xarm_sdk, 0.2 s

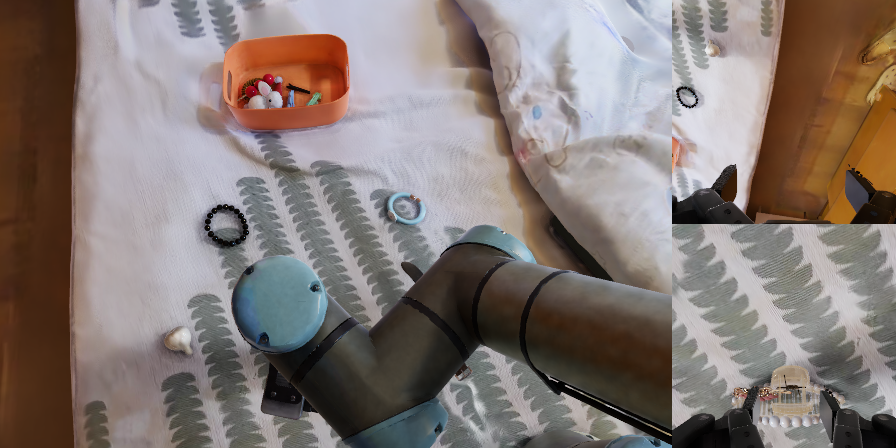R 294 -21 51, 8 -5 -100, 55 84 0, 52. L 375 321 430, 48 1 -88, 1 100 2, 88. Camera 144 3 760, 39 -17 -91, -39 -92 0
right.set_servo_cartesian([293.9, -21.3, 51.4, 180.0, 5.4, 146.9])
right.set_gripper_position(502)
left.set_servo_cartesian([375.2, 320.9, 429.6, 179.0, 28.6, 178.7])
left.set_gripper_position(849)

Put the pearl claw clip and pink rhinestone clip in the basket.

right.set_servo_cartesian([294.0, -21.4, 48.2, 180.0, 5.5, 146.8])
right.set_gripper_position(504)
left.set_gripper_position(850)
